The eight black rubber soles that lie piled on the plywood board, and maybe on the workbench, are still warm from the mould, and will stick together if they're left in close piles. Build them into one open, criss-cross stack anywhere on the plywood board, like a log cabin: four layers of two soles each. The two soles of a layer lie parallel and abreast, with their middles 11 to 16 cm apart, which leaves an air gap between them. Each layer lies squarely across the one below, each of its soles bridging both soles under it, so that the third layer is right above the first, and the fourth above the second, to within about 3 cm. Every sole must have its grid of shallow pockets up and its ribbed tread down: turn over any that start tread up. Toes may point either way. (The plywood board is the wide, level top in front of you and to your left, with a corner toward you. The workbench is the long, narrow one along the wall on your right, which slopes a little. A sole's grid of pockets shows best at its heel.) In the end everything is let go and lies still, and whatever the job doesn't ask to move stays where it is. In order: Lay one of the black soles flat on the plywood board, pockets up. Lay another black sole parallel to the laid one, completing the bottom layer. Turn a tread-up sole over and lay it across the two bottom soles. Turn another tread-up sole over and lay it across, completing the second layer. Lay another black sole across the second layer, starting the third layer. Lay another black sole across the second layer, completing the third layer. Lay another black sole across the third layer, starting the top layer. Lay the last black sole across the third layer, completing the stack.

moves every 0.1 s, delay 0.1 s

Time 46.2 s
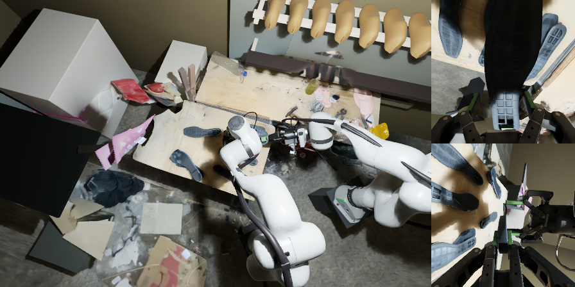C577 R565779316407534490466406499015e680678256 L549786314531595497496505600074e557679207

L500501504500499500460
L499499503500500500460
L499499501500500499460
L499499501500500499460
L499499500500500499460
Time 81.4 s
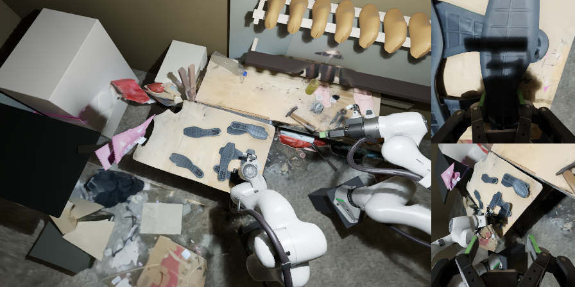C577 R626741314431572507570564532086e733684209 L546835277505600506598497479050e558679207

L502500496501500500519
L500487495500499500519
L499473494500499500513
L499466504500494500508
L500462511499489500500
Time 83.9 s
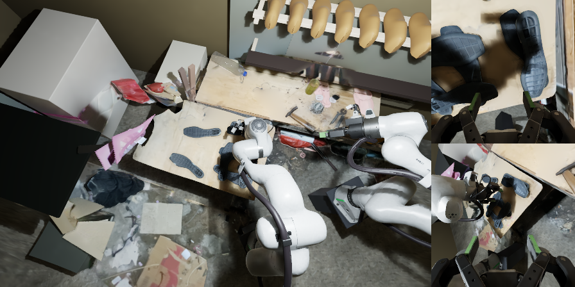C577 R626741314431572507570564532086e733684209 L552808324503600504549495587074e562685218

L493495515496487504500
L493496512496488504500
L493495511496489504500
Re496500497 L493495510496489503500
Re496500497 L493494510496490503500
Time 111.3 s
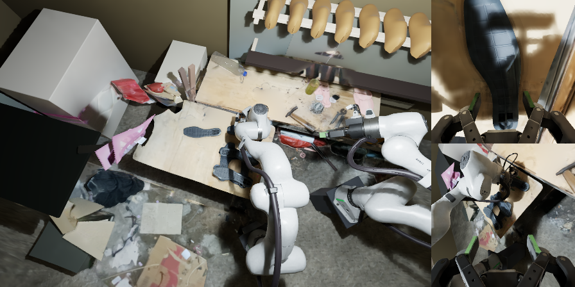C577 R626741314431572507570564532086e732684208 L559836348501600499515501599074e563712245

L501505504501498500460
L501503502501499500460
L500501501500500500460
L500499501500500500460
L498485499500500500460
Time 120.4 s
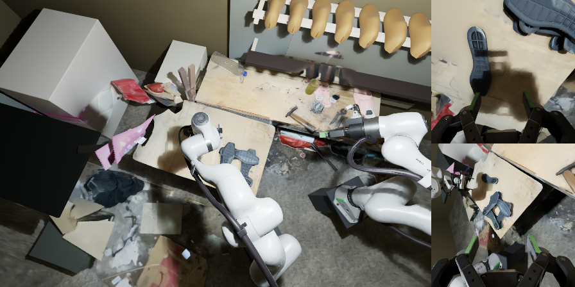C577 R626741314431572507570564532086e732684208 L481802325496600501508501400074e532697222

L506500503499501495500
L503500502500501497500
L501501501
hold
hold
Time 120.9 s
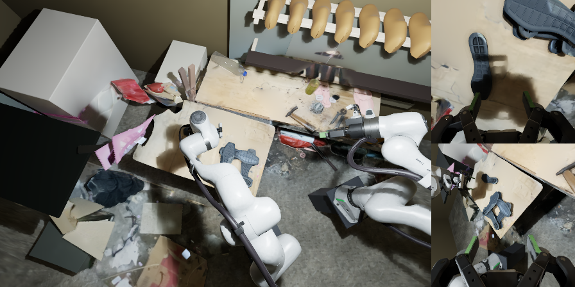C577 R626741314431572507570564532086e732684208 L483802326500600500506500400074e531698223

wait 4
L502509505
L503519512
L505531519499500500500
L505541527
L504544531
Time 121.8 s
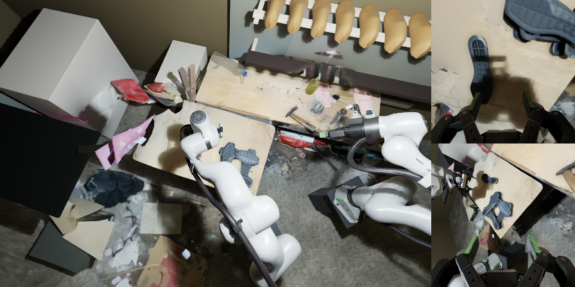C577 R626741314431572507570564532086e732684208 L484806328502600499505499400074e530701225

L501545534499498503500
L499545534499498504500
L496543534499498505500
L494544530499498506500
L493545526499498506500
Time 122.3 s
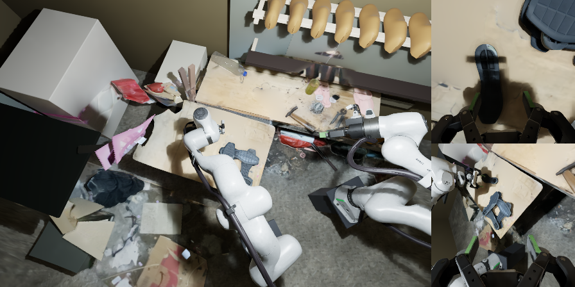C577 R626741314431572507570564532086e732684208 L489823338505600498505498400074e527714235

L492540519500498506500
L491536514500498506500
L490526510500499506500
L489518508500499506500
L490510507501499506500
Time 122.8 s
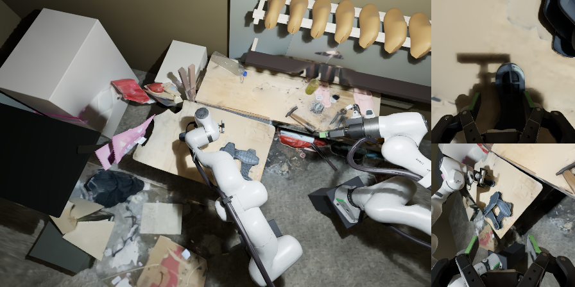C577 R626741314431572507570564532086e732684208 L489836341505600497505497400074e526723240

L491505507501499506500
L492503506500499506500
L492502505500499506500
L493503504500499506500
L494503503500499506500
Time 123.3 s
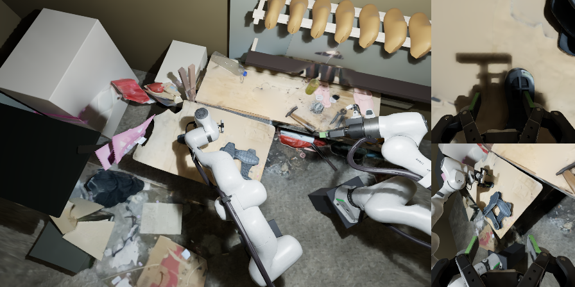C577 R626741314431572507570564532086e732684208 L488836342505600498506497400074e526725240

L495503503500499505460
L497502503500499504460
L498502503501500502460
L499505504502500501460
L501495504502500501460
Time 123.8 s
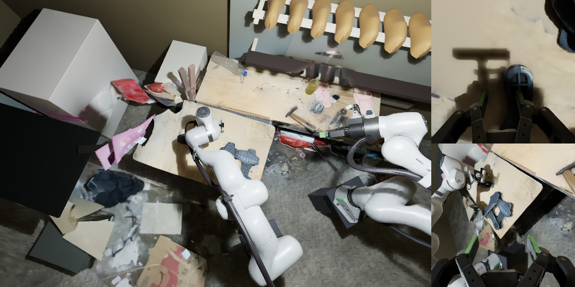C577 R626741314431572507570564532086e732684208 L487835341501600496506496400041e527724240

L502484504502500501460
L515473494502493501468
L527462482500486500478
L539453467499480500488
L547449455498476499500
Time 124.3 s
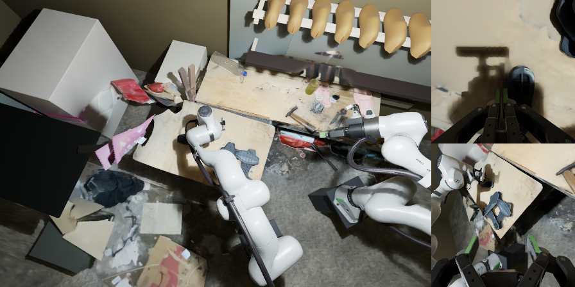C577 R626741314431572507570564532086e732684208 L489830343499600498514499401001e529720239

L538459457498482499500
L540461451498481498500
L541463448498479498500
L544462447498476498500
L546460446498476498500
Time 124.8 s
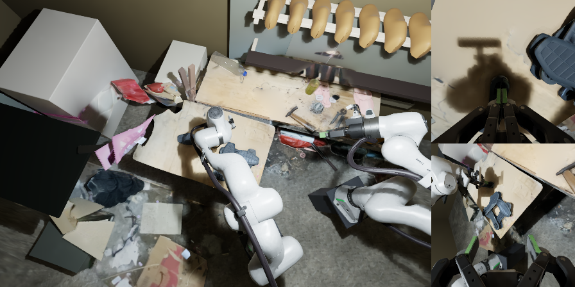C577 R626741314431572507570564532086e732684208 L502818334499600497538498407000e536704232

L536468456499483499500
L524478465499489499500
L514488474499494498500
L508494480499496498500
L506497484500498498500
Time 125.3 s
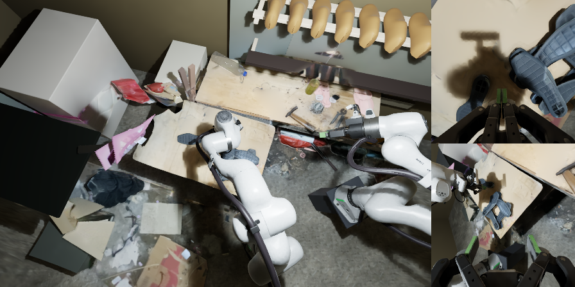C577 R626741314431572507570564532086e732684208 L510809325499600496552497415000e542693224

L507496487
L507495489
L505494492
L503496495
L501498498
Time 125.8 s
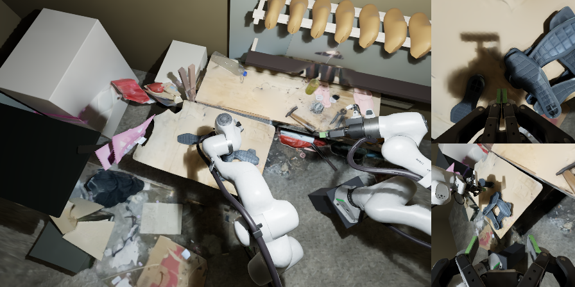C577 R626741314431572507570564532086e732684208 L512809322500600496554496416000e543691222

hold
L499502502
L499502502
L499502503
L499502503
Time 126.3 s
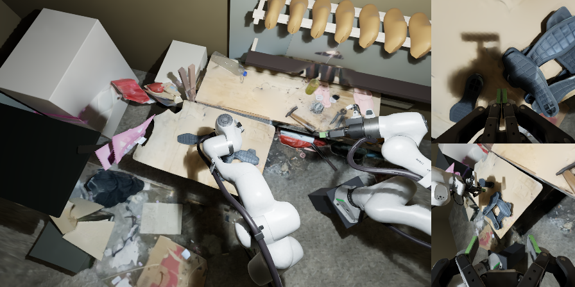C577 R626741314431572507570564532086e732684208 L512808321500600496554496416000e544690221

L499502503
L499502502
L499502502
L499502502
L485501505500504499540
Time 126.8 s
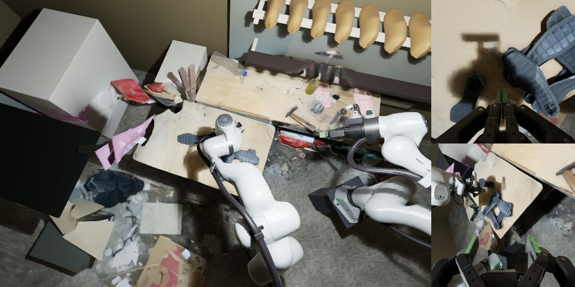C577 R626741314431572507570564532086e732684208 L512808321500600496554496416000e543690221

L472500507501509499540
L459499509501513499540
L451499509501515499540
L449499509501516499540
L462499507500512500540
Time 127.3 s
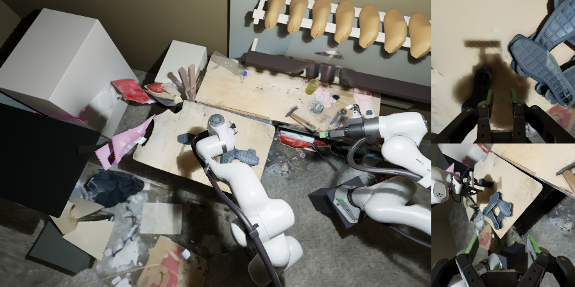C577 R626741314431572507570564532086e732684208 L501808323500600499542499409035e540693223

L464499507499513500534
L464498508498514500525
L462497508498515500516
L463497507498513500507
L466498505498511500500
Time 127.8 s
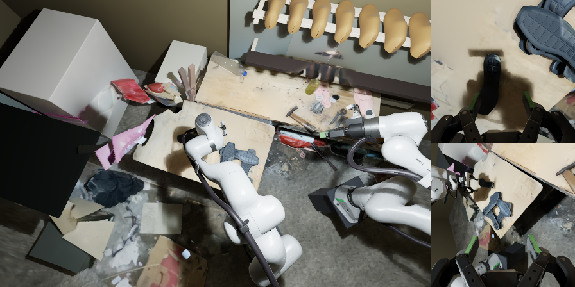C577 R626741314431572507570564532086e732684208 L487808326500600501526501403074e534698225

L471499504498510500500
L476498504498509501500
L481498503498507501500
L484498502498506501500
L486497501498505501500
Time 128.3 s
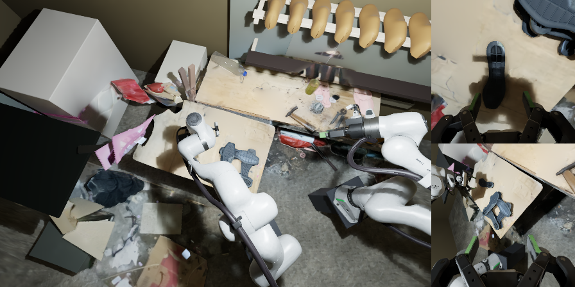C577 R626741314431572507570564532086e732684208 L478808328501600502516502401074e530702226

L486497500497505501500
L487497499497504501500
L487497499497504501500
L489498499497503501500
L492498498497502501500
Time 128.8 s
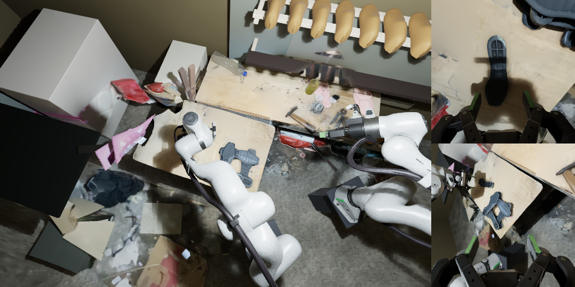C577 R626741314431572507570564532086e732684208 L474808329501600502511502401074e528704227

L494498498497502501500
L496498497
L496497497
L497497496
L497497497
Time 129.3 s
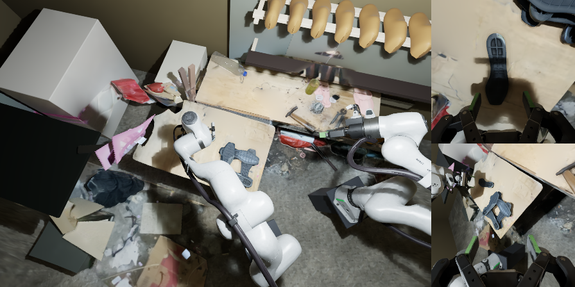C577 R626741314431572507570564532086e732684208 L473808329500600501509501400074e527705228

L498499499
hold
hold
hold
hold
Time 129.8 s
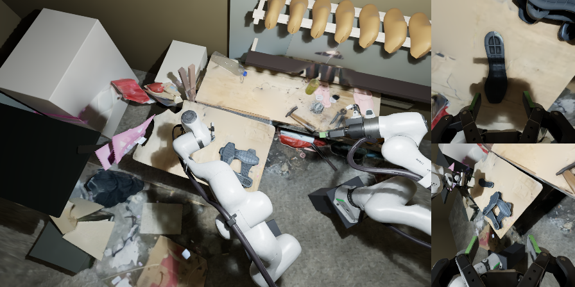C577 R626741314431572507570564532086e732684208 L472807328500600500508500400074e526705227

hold
hold
hold
hold
L503511501
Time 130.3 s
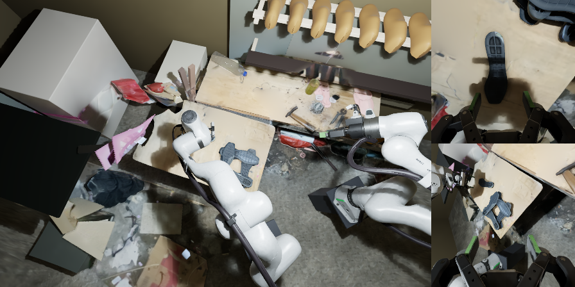C577 R626741314431572507570564532086e732684208 L472807328500600499509499400074e526706228

L505523503
L508537506
L509547509501499501500
L510552511
L509553510
L507552508
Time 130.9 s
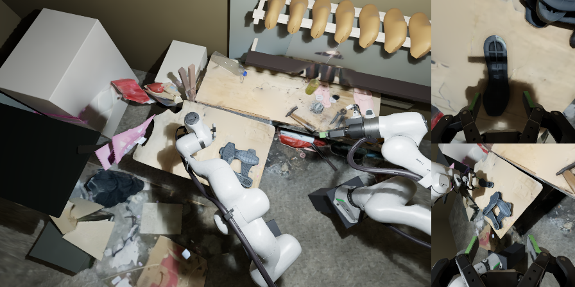C577 R626741314431572507570564532086e732684208 L476820330501600499510498400074e525711231

L503536506
L499529504
L496523503
L495518503
L495515503
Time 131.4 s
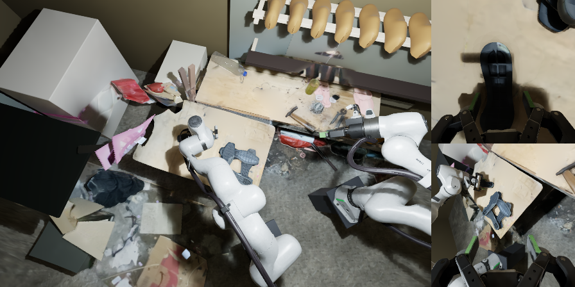C577 R626741314431572507570564532086e732684208 L478834331502600499510499400074e523717234

L495510503
L495506504
L495503504
L495502503
L495502503
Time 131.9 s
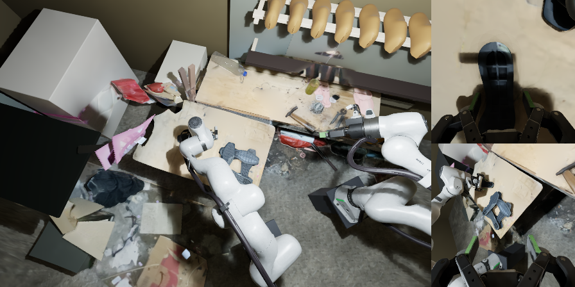C577 R626741314431572507570564532086e732684208 L478837331502600499510499400074e523719235

L495502503
L497502502500500502460
L499501502500500501460
L500501501500500500460
L500500501500499500460
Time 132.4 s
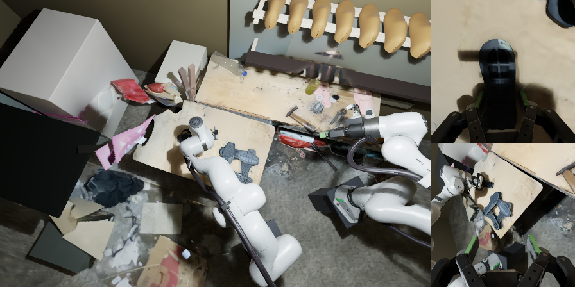C577 R626741314431572507570564532086e732684208 L477837332499600499510499400056e524719235

L501489498500499499460
L502477498500499499460
L515464490499493499460
L529452482499487499490
L545447471498481499490
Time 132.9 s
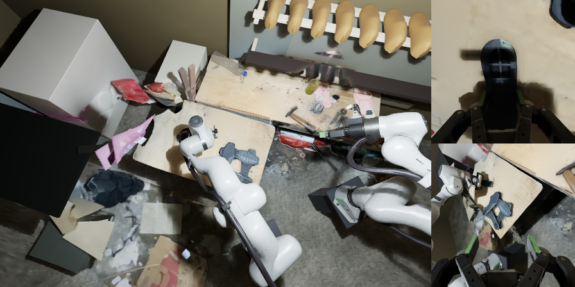C577 R626741314431572507570564532086e732684208 L477834333498600500513501401051e525717235

L557446462497478498490
L548459463497483497490
L548461459497482497490
L549462456497480498490
L551461455497478498490
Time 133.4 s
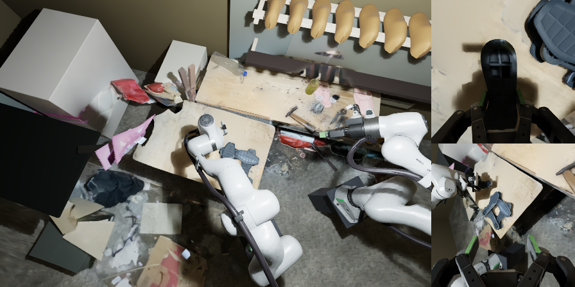C577 R626741314431572507570564532086e732684208 L490820328498600499535500406050e533703229

L554459455498478498490
L541467463498484498490
L528477470499490498490
L516486476499495498490
L510493481499497498490
